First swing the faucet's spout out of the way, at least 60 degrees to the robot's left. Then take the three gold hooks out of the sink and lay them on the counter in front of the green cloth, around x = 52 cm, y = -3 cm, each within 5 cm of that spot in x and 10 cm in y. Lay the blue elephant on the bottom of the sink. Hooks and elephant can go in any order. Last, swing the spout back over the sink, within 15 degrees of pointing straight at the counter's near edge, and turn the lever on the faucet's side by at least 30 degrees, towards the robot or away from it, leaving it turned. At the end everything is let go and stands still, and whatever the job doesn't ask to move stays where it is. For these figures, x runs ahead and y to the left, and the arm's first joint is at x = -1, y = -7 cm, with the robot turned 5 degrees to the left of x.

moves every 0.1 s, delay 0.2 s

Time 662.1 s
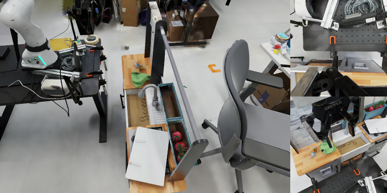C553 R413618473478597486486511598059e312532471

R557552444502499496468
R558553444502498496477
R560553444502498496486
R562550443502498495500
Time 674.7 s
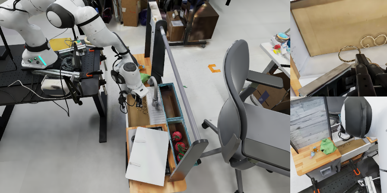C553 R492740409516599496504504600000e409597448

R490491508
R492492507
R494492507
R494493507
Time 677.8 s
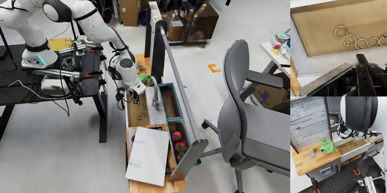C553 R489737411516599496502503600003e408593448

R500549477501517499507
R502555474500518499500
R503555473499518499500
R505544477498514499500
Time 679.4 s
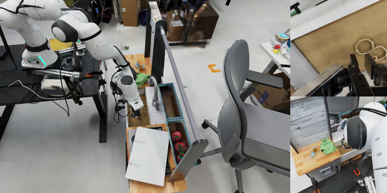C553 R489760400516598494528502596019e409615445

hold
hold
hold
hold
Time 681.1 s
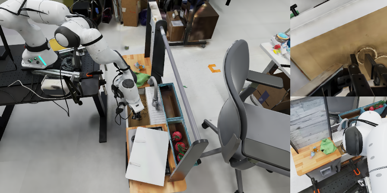C553 R490769401516599494528502596019e408625446

R503506496
R502504496
R501503496
R500502497
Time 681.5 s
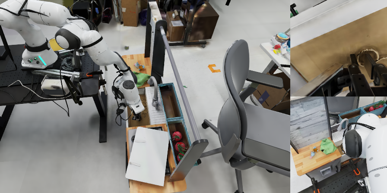C553 R490770401516599494528502596019e408627446

R500502497
R499502497
R499502498
R499502498
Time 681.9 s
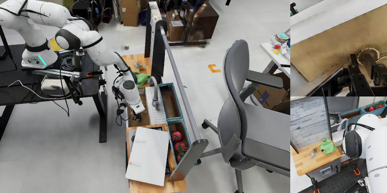C553 R491770400516598494528502596019e408628446

R499502499
R499502500
R498502501
R498503501500500500482
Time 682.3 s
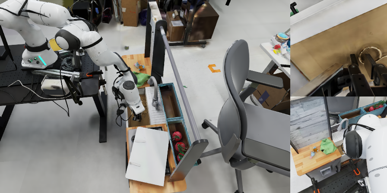C553 R491770400516598493528502596019e408628445

R498504501500500500482
R498504501500500500484
R499504504501500500493
R498494506
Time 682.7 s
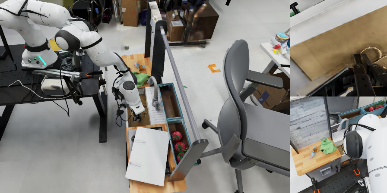C553 R490770399516598493528502596004e407628445

R497483506
R493464508
R490445510
R487427515
R483416521
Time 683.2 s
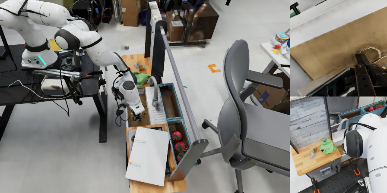C553 R490767398516598492529503596004e408623445

R481432522
R477439525
R475445526
R477454523
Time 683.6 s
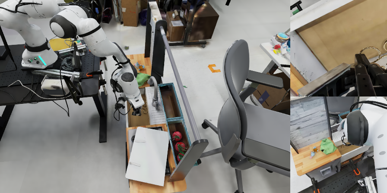C553 R490750400517598493530501595004e409607445

R479459521
R483468516
R486476512
R489482509
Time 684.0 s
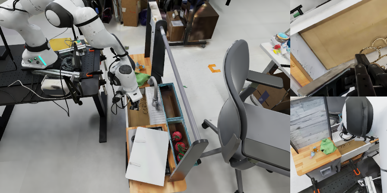C553 R487742404515599494530501595004e409596447

R491486508
R493487507
R493489508
R491493507
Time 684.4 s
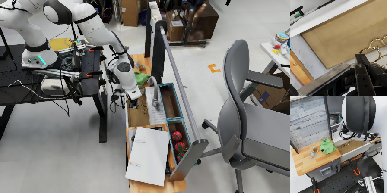C553 R486739405516598493529502596004e408592447

R490498506
R492502503
R495504501
R499504500
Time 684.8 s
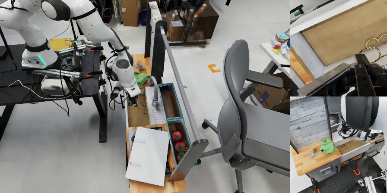C553 R484736407516598494527502596004e408589448

R502502499
R504502499
R504501499
R504501499
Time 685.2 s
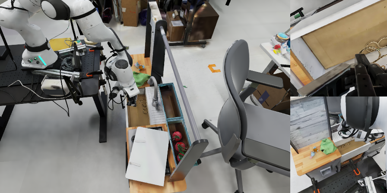C553 R483737407516599494528502596004e407589448

R504501499
R503502498
R503502498
R503502498
R502502499
R501503499
R500503499
R500503499
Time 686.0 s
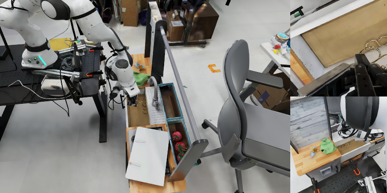C553 R484736407516598494528502596004e407589448

R500502499
hold
hold
hold
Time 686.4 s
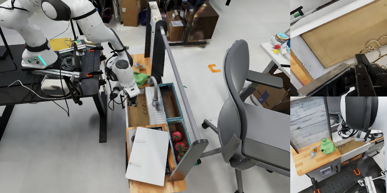C553 R484737407516598494528502596004e408590448

hold
R496497508
R493496517
R486491536
R480487553
R472480571
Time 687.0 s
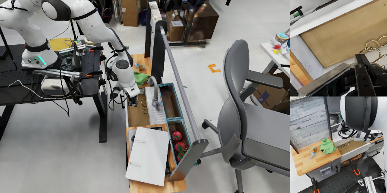C553 R484738409516598494527501596003e408589450

R466473583500501502497
R461469589
R458466590
R457467588
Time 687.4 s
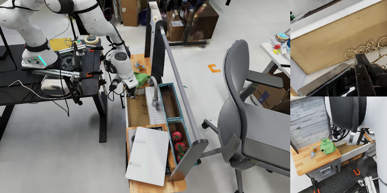C553 R479736430516599495526501596003e408583460

R457469586
R460474585
R463478585
R468482581
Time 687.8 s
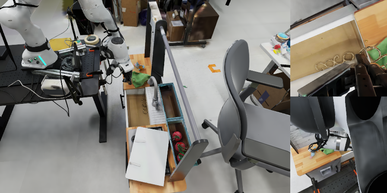C553 R471731458515599495526501597003e405574475

R472485576
R477491563
R481497552499503500497
R486513532499503500497
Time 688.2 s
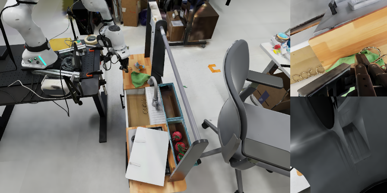C553 R464729484514599495526501597003e401571491

R491529517498503500497
R495541504498502499497
R500549500
R502543500
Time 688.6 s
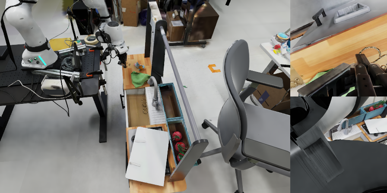C553 R460734493513599495526502596003e401574499

R504535501
R505520502
R506509503
R505501504
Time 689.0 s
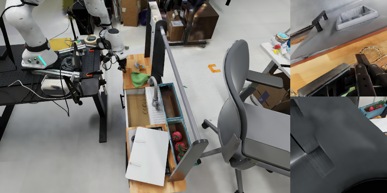C553 R459746492513599493526503596003e405583500

R503499504
R501499503
R500499503
R500499502
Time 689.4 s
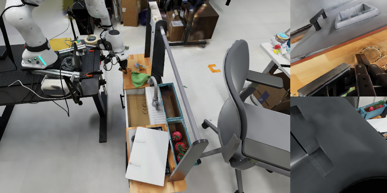C553 R461746493514599493527503596003e405585500

hold
hold
hold
hold
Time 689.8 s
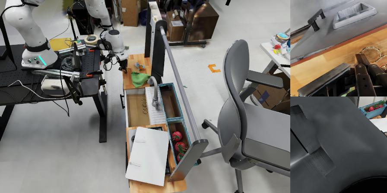C553 R461746494515599494528502596003e405585499

R498500499
R498500499
R498499499500500501515
R498499499500500501515
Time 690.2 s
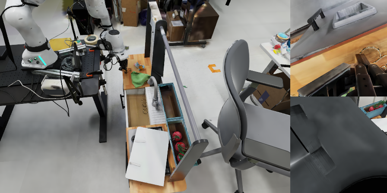C553 R461746494515599494528502596003e406585499

R497491500500500501514
R496482500500500501505
R496467498
R495452497
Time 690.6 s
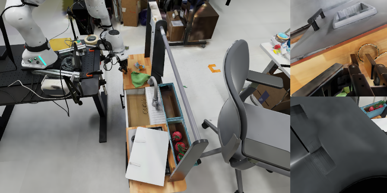C553 R461746493515599494528502596019e405584499

R496450487
R495453478
R496466461
R499479446
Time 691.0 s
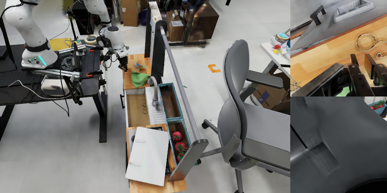C553 R462736491517598494529501596019e403577496

R503489429500499503500
R506495419500498503500
R511499417501497502500
R517502420501496501500
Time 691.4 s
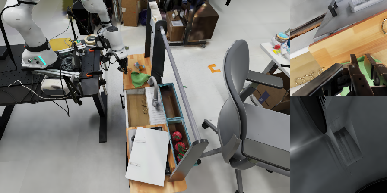C553 R464732472516598492530503595019e403573486

R529508426501494499500
R538516431500492498500
R547526436499489497500
R553534440498488496500
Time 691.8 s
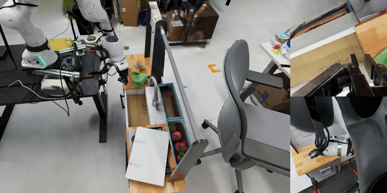C553 R469732446517598492528503596019e406576468

R557542443498487495500
R559547444498488495500
R554554452498489496500
R550558459498491497500
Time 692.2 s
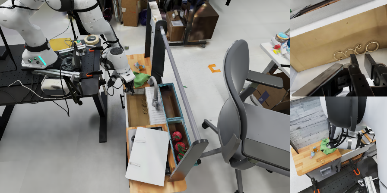C553 R482740428523597491519504598019e408588456

R542557471499493498500
R537554481499495499500
R530543489500496499500
R525533493500496499500
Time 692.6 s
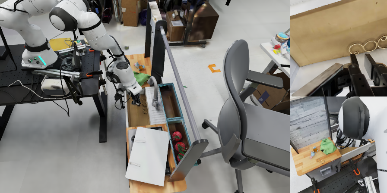C553 R491754417526596491514505599019e410605448

R518521496500496500500
R514512498500496500500
R510506499500496501500
R508504500500497501500
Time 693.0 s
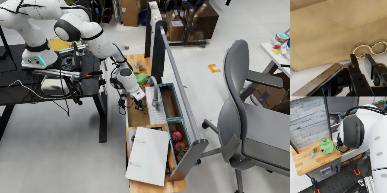C553 R496761415527596491514505599019e410615448

R506503501500497501500
R505503501500497501500
R503503501500497501500
R502503501
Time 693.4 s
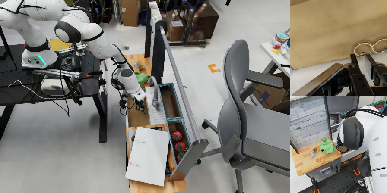C553 R497761415527596491513505599019e410617448

R501502501
hold
hold
hold
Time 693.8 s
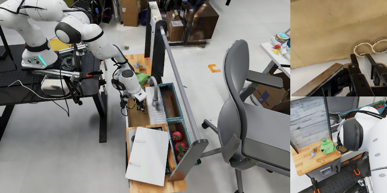C553 R498762415527596492511506599019e410618448

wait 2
R502507500
R503514499
R503517498
R504519497
R505518497
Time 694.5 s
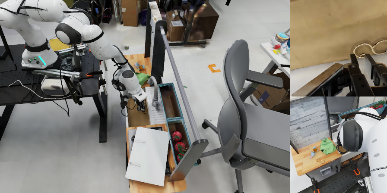C553 R498764415526596492511505599019e410621448

R506515496
R506513496
R506512496
R505511495
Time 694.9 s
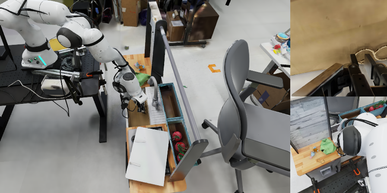C553 R498769416526596492510505599019e409626448

R504509495
R503508495
R502507495
R501505496
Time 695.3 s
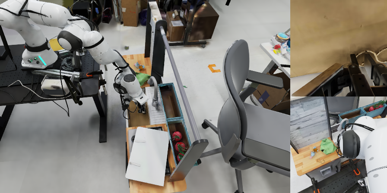C553 R500771416527596493510505599019e408630448

R501504496
R500503496
R499503496
R498503496
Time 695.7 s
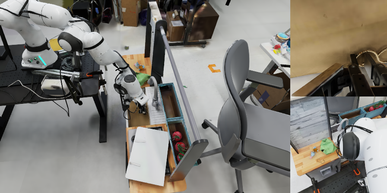C553 R500772415527596493510505599019e408631448

R498503496
R498503496
R498502497
R497502498
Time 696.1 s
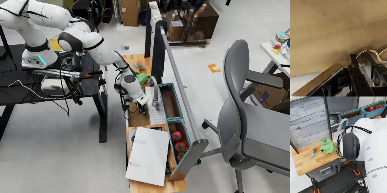C553 R501772415527596492510505599019e408632448

R497502499
R497502499
R497502499
R497504499500501501482
R497505500500501501482
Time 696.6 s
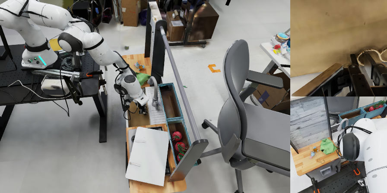C553 R501772415527596492511505599019e408632448

R497505501500500501485
R498505503500500501494
R495496503
R493488504
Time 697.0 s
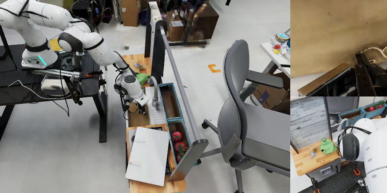C553 R501772414527596492511506599003e408632448

R489473505
R485457507
R481440510
R477426514
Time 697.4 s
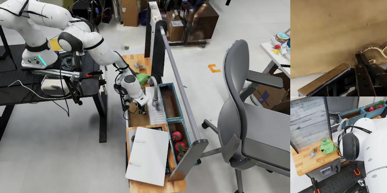C553 R499771414527596491511506599003e408628448

R473421518
R474437519
R472439523
R472446524
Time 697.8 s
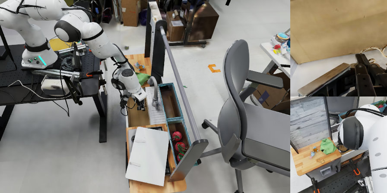C553 R497755413527596490512507599003e410612448

R473448525
R477454523
R481459521
R486468519
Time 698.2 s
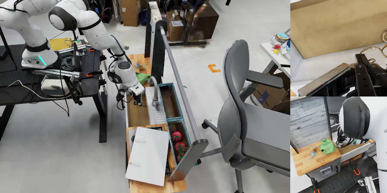C553 R492745416525596490512507599003e410599448

R490476517
R493481515
R496484514501498498498
R497484514501498497498
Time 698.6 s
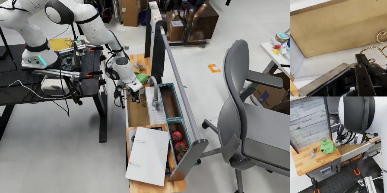C553 R489741417524597490512507599003e409593449

R499484513501498497498
R497486512
R494491508
R493496503
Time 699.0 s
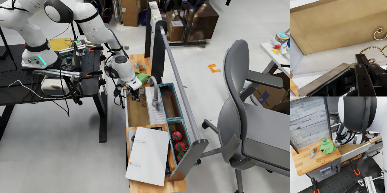C553 R490738419527596491512506599003e408591449

R494500500
R496503499
R499504499
R502503500
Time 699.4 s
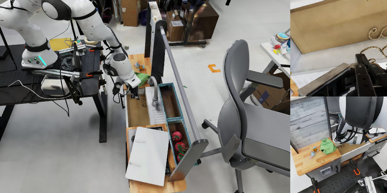C553 R488736420527596492511505599003e407588449

R503502500
R504502500
R503502499
R503502499
